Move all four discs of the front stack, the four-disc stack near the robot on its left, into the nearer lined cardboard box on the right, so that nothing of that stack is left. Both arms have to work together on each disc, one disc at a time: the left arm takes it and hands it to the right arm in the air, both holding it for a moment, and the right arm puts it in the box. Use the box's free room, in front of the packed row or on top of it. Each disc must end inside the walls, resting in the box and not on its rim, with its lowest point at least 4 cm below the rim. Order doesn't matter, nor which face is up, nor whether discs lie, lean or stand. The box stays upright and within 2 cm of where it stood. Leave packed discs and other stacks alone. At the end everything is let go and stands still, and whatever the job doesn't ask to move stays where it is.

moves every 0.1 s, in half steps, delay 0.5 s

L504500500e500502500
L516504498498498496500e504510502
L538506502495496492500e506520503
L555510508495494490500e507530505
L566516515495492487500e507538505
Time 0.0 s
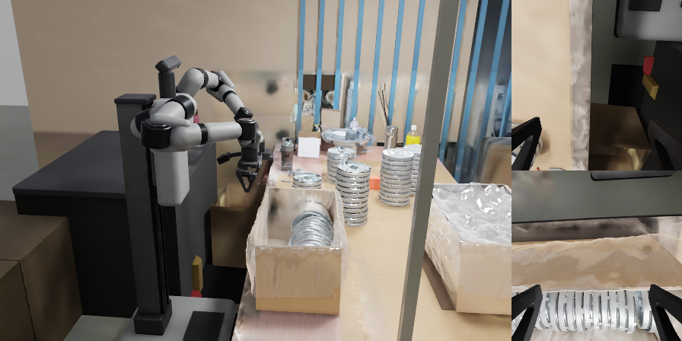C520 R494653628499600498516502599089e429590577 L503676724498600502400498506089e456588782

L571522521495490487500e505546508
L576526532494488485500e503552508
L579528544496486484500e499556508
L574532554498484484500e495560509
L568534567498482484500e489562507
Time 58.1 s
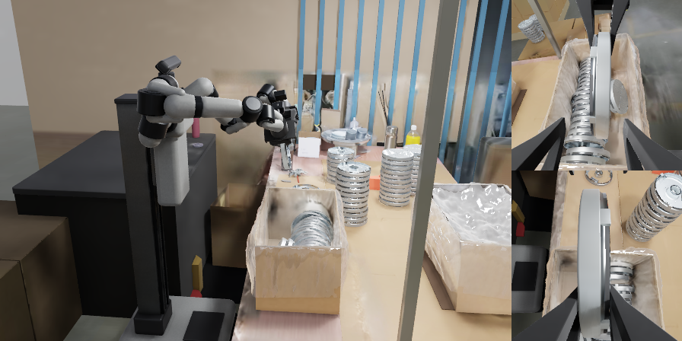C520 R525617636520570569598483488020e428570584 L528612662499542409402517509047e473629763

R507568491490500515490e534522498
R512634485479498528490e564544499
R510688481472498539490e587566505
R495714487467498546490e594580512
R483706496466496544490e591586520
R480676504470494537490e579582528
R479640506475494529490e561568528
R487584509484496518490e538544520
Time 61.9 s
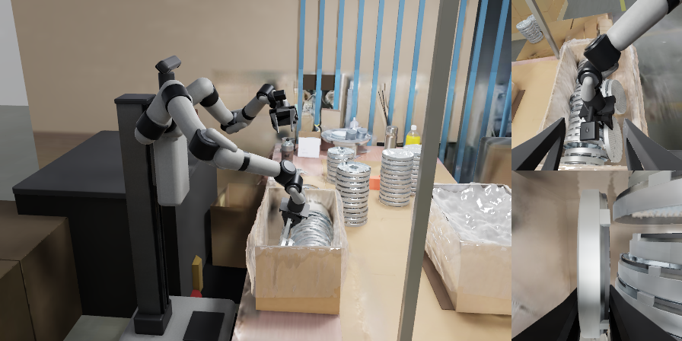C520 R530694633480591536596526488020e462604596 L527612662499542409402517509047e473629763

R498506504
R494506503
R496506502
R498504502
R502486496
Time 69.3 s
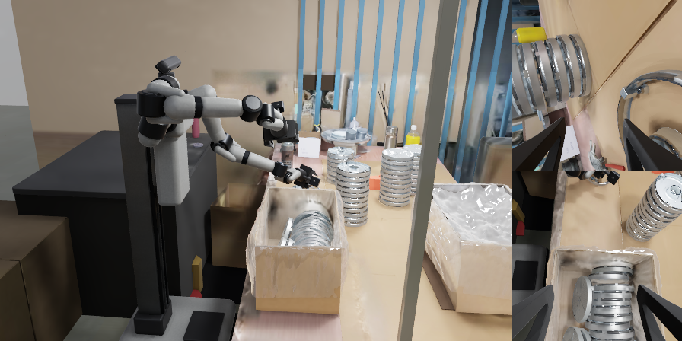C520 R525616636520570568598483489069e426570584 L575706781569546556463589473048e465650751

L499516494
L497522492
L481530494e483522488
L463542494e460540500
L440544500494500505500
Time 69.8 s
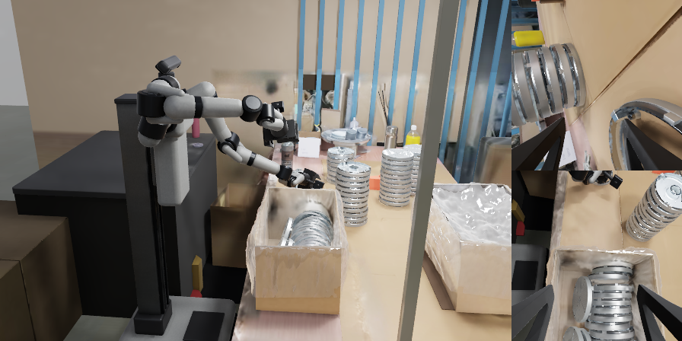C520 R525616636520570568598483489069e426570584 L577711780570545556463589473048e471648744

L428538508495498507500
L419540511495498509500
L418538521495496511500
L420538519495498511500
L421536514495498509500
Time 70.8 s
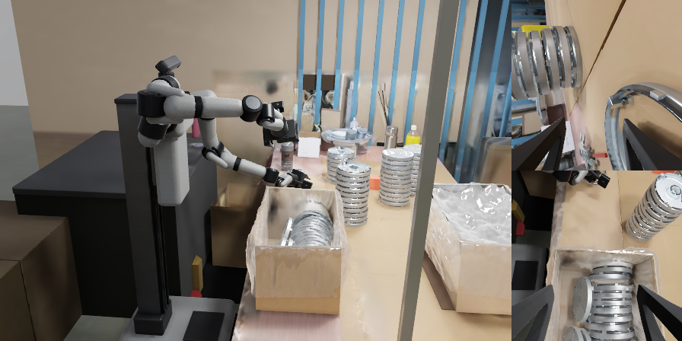C520 R525616636520570568598483489069e426570584 L564711781573541555468591474047e452658752

L433532509495496509500e444508506
L442532506495498509500
L460532502495498509500
L464532502495498509500
L462532502493498509500
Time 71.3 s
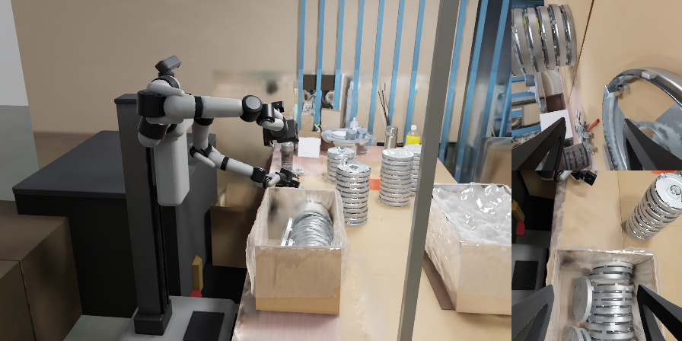C520 R525616636520570568598483489069e426570584 L548711784573541555468591474047e437660758

L460532502493498509500
L464532502493498509500
L468530501495498509500
L468530501495498509500
L468530501495498509500
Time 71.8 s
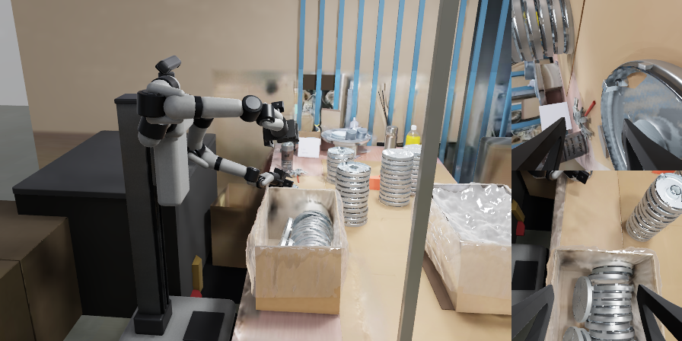C520 R525616636520570568598483489069e426570584 L543711786573541555468591475047e431661760

L468530501493498509500
L470530499493498509500
L474530499493498509500
L478530498495498509500
L480530498495498509500
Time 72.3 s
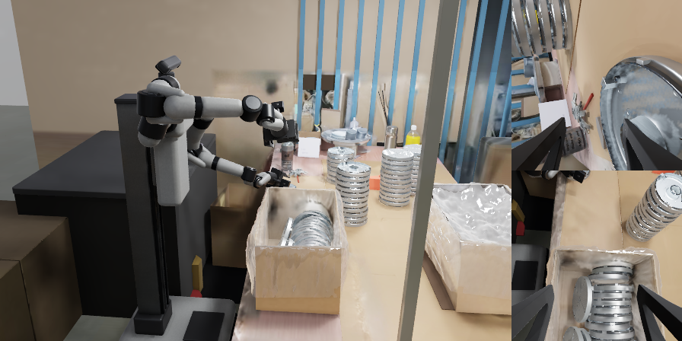C520 R525616636520570568598483489069e426570584 L540711786573541555468591475047e428660761

L480530498493498509500
L480530498495498509500
L480530498495498509500
L480530498495498509500
L480530498495498509500
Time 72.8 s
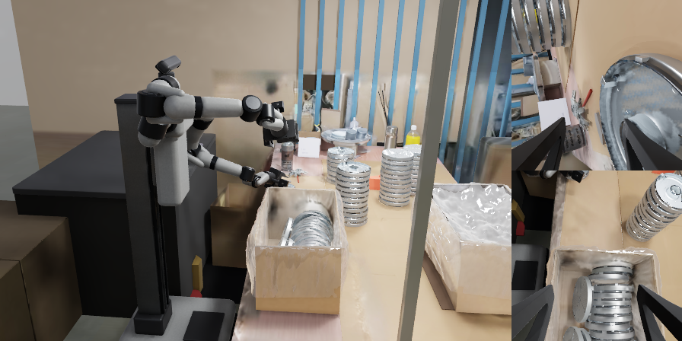C520 R525616636520570568598483489069e426570584 L538711787573541555468591475047e425660761

L464530500495498509500
L446530504495498509500
L436532507493498507500
L436530507493498507500
L438530505495498509500
L438530505495498509500
L436530505493498509500
L436530505493498509500
L450526499495500507500
L464520498495500507500
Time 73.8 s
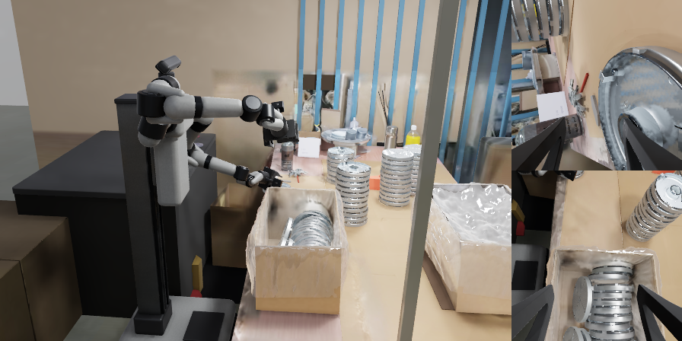C520 R525616636520570568598483489069e426570584 L529711789572541555468591475047e418659763

L472492497493500507500
L475462497493500507500
L464468488
L457488476
L444508470
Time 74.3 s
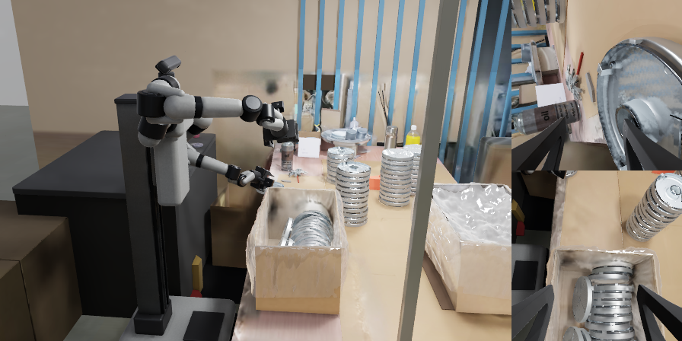C520 R525616636520570568598483489069e426570584 L520711791572541556467591475047e409657764

L445506476
L468496487
L477496488
L479492488
L476492486
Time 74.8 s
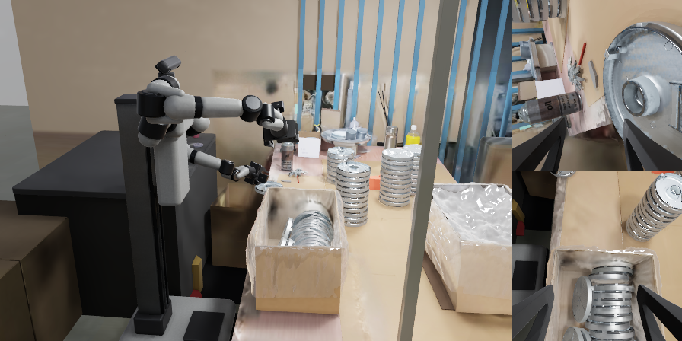C520 R525616636520570568598483489069e426570584 L511707788570546554464589472047e401654765

L479498490
L487496493
L487488491
L482480486
L489486487
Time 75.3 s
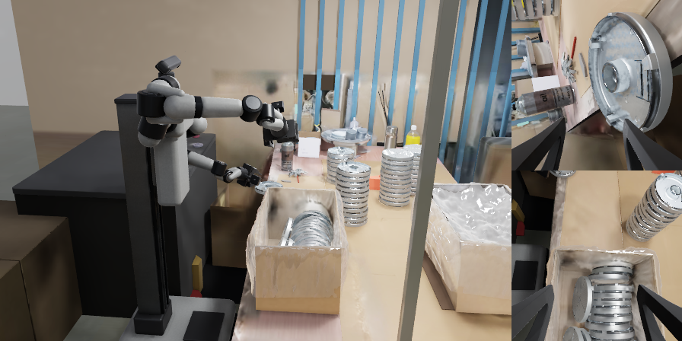C520 R525616636520570568598483489069e426570584 L504707784570546554463589472047e394652764

L497496490e498496502
L499500494e493506487
L500498496e488510479
L500500496e490510483
L499500494e493506489
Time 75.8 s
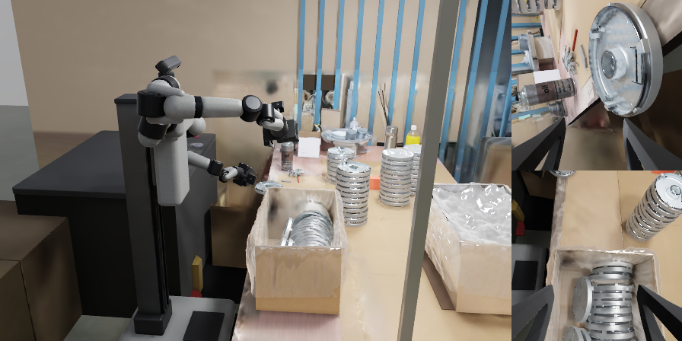C520 R525616636520570568598483489069e426570584 L500704783570545556465589472047e392651764

Le493506489
Le493506489
Le495506488
Le495506488
Le495506488
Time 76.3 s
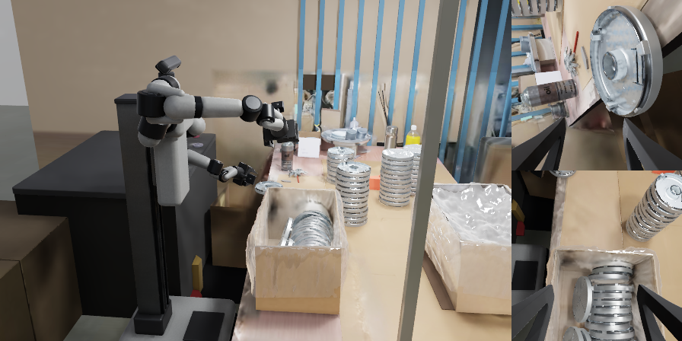C520 R525616636520570568598483489069e426570584 L500704783570545555464590473047e392650766

L500524498
L501550494
L500566498
L506556501
L517536510
L522524520e520524478
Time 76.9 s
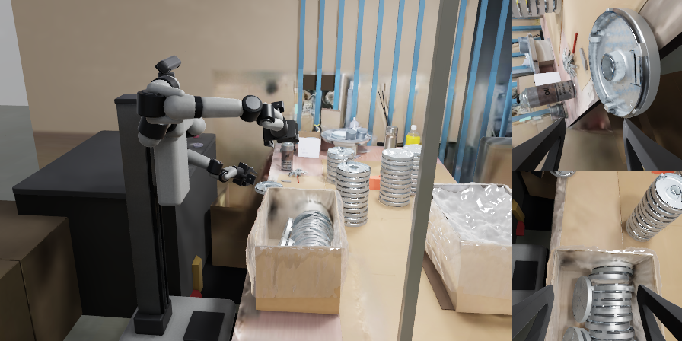C520 R525616636520570568598483489069e426570584 L501705781571546553464589472047e393651765

L535508530e522522482
L540504536
L544498540
L546498539
L529496527
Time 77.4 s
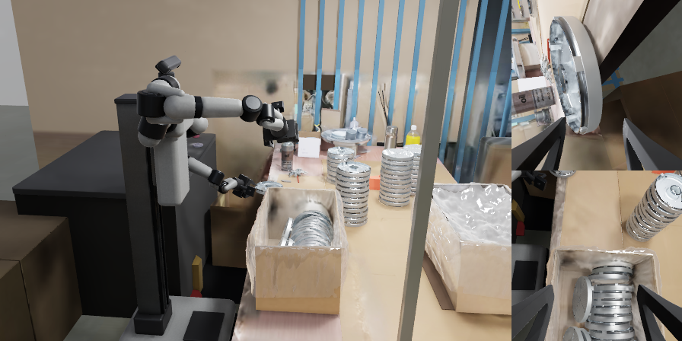C520 R525616636520570568598483489069e426570584 L502719781571546553463589472047e397655762

L512492517
L505466512500498500460e490498499
L505442510500498500460e483490506
L505426510504498498465
L500440504500500502476
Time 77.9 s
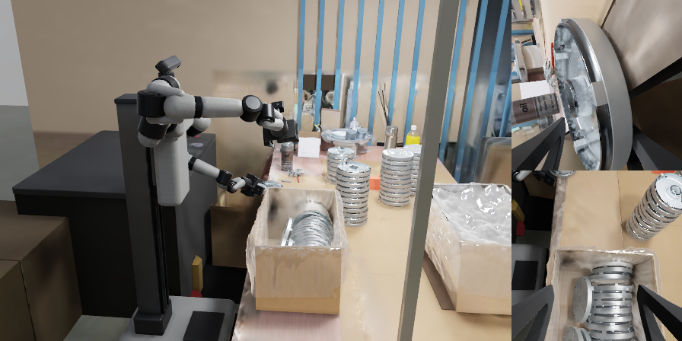C520 R525616636520570568598483489069e426570584 L511720788571546554464589472048e402658761

L494446503500500504480
L503430510502498500480
L509450505502500498480
L502482504
L498500504
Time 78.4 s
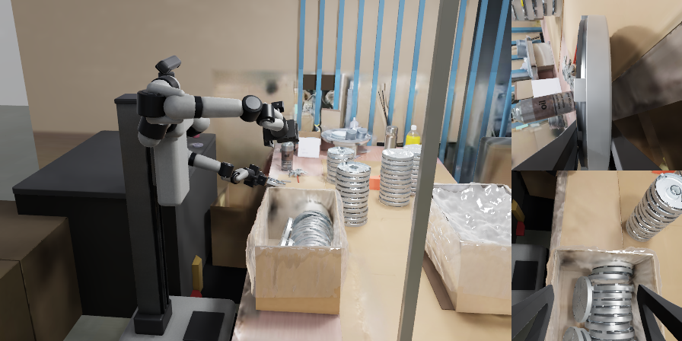C520 R525616636520570568598483489069e426570584 L512708789570546554464589471021e401656763

hold
L502496504
L502496504
L502496504
L502496502
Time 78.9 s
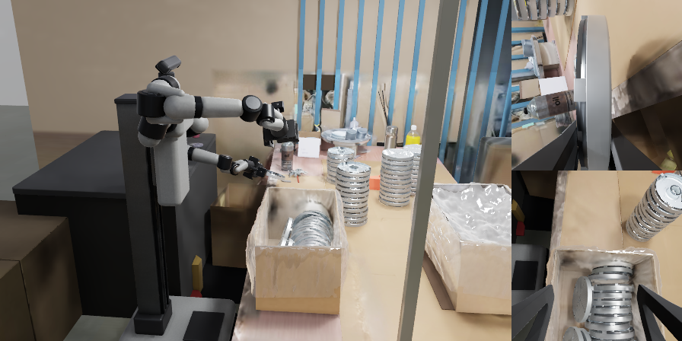C520 R525616636520570568598483489069e426570584 L512699790570546554464589472021e399653765

L502496504
hold
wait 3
L512500485492510503490
L527502469483520508490
L534500458477526511490
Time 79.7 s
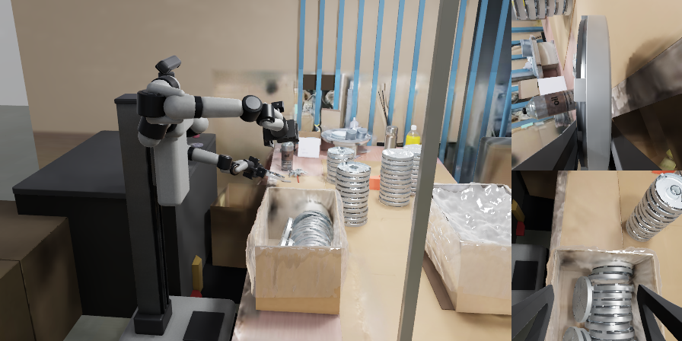C520 R525616636520570568598483489069e426570584 L512699790570546554463589472021e399653766

L533500454477528511490
L531502454477528511490
L529504455477528512490
L530502457477526512490e510502501
L532498458479526510490e516506498
L542476443477524509490
L550454426477524511490
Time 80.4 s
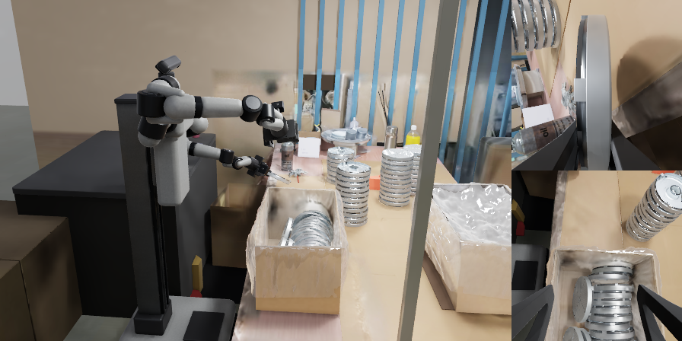C520 R525616636520570568598483489069e426570584 L520699782574560531451579465021e400651769

L559434411477526509490
L560426405479530506490
L550432404477528509490
L542438401477528511490
L537434397477528509490
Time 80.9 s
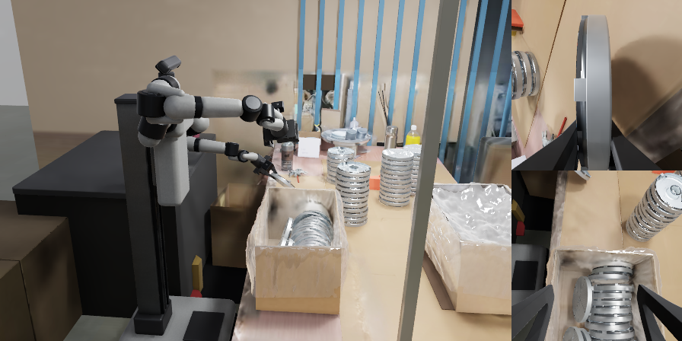C520 R525616636520570568598483489069e426570584 L529697769570571502435565461021e407650772

L534432400479528508490
L523432399479526508490
L517432398477526509490
L509432396477526509490
L503434395477528509490
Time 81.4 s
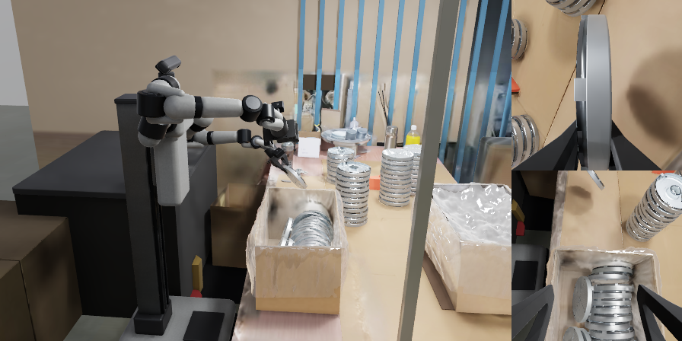C520 R525616636520570568598483489069e426570584 L541681746561574471421552466020e422648776

L495434398477526511490
L489434397477526511490
L485432401477526509490
L481432399475526509490
L475436402475526511490
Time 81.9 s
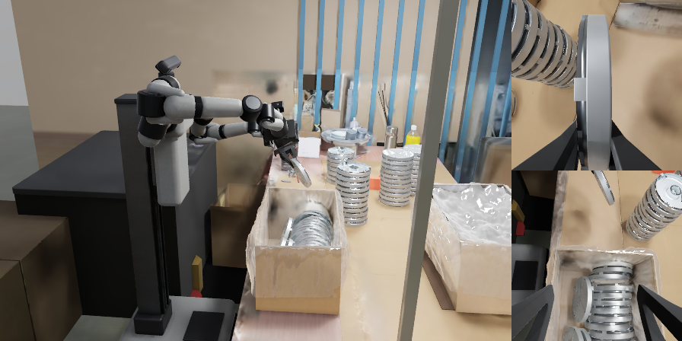C520 R525616636520570568598483489069e426570584 L545666720545571445411539477020e438645777

L471436400475526511490e550488479
L469434401475526511490e552486476
L471432402477526509490
L471432402477526509490
L467432401475528511490
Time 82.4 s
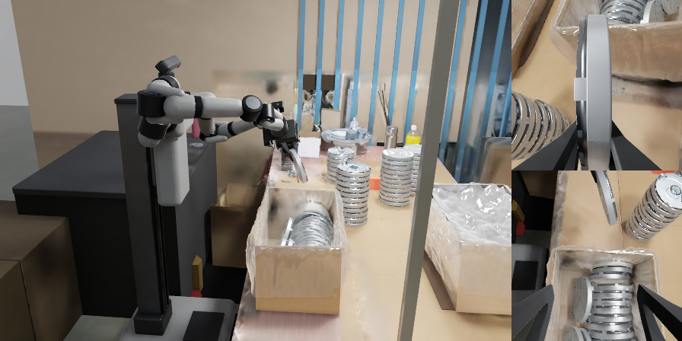C520 R525616636520570568598483489069e426570584 L540650696524561424404527491020e450643772

L470436409485516506490
L475444418494506503490
L480448430
L485452439e538476476
L489464453e529478485
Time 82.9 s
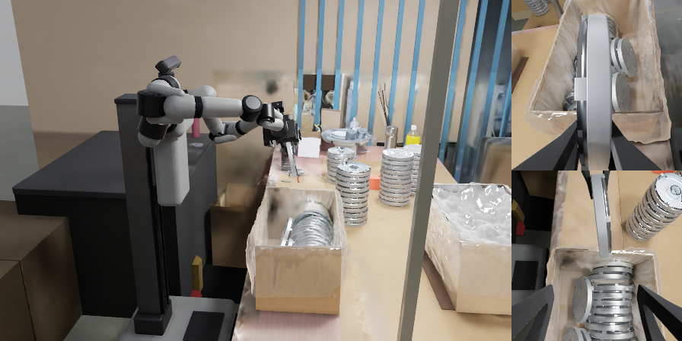C520 R525616636520570568598483489069e426570584 L533635671501545411402517508020e462641765

L488472463
L494486479
L497494490
L500500496
L498500496
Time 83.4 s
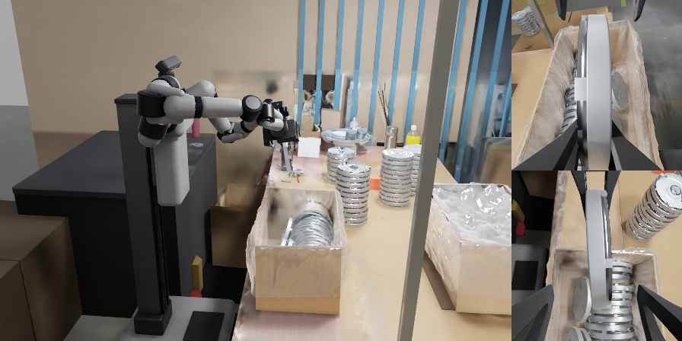C520 R525616636520570568598483489069e426570584 L529625656498543410402516510020e471639758

L497500494
L497500494
L498500496
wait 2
R500500500500500500460
R500500500500500500460
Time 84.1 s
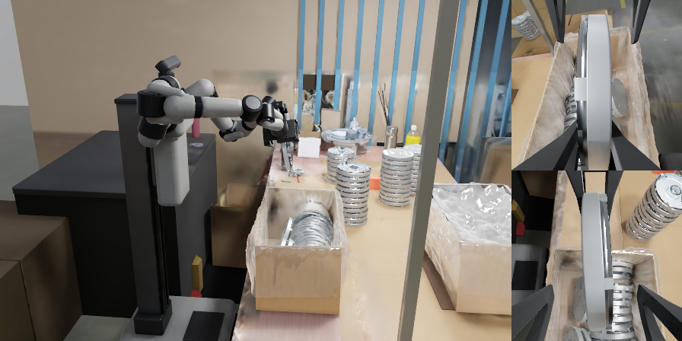C520 R525616636520570568598483489069e426570584 L528623653498543410402516510020e473637756

R500500500500500500460
R500500500500500500465
R500500500500500500480
R500500500500500500481
R500500500500500500481
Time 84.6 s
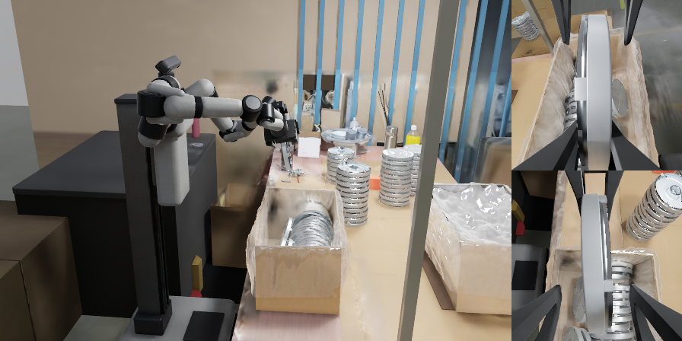C520 R525616636520570568598483489036e426570584 L528623653498543410402516510020e473637756

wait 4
L500500500500500498525
L500500500500500498525
L500500500500500500522
L500502502500500502505
hold
hold
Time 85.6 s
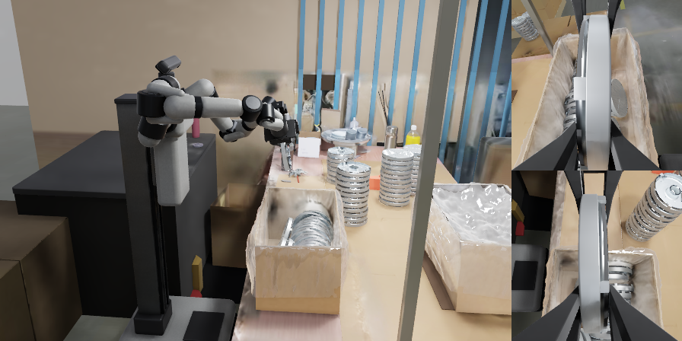C520 R525616636520570568598483489020e426570584 L528623653498542410402516510022e473637756

hold
L498472538500500500506
L498442577500500500506
L498454559
L494492517
L487508495
L492502499
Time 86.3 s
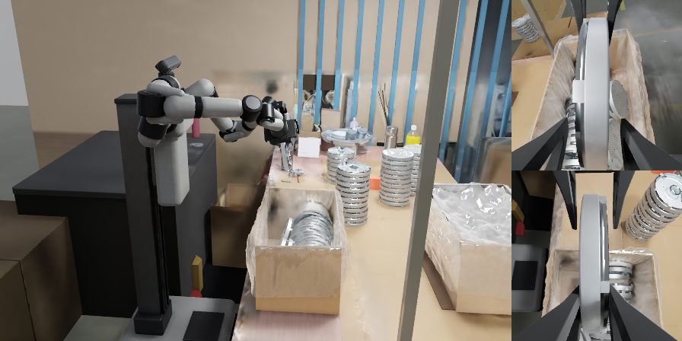C520 R525616636520570568598483489020e426570584 L528621655497541409402516510045e473637757

L494498499
L494498499
L496500498
hold
hold
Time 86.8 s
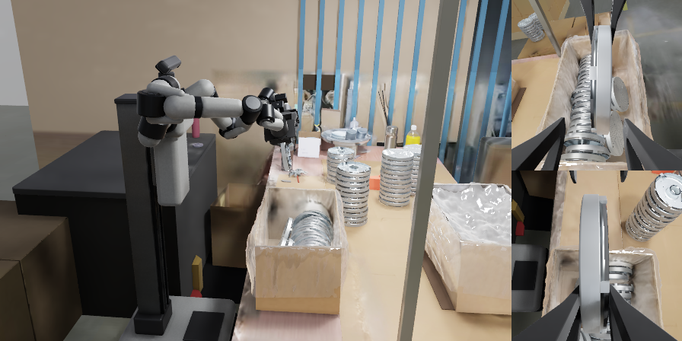C520 R525616636520570568598483489020e426570584 L529615663499542409402517509048e472635761

hold
R502518498498500504490e510506499
R507570491490500515490e532524499
R513634487481498528490e564548499
R508690481472500541490e585570503
R495712488469498546490e594584512
R484704502468494544490e591588522
R481676508470494537490e579584528
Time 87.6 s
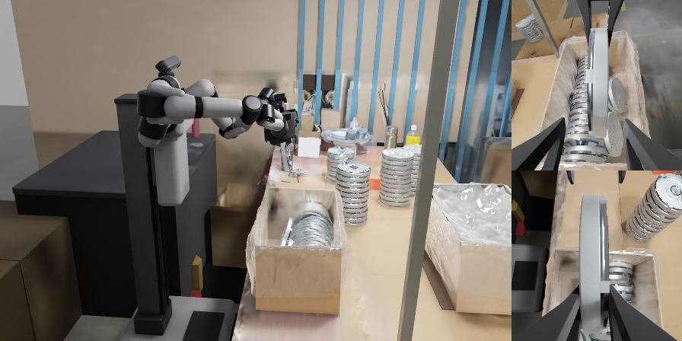C520 R526620636518572567598485490020e430573584 L528615663498542409402517510048e472635761

R479638512475496529490e561572528
R485582514484496518490e536546520
R497530506495498507490e517518510
R506502499
R503498494
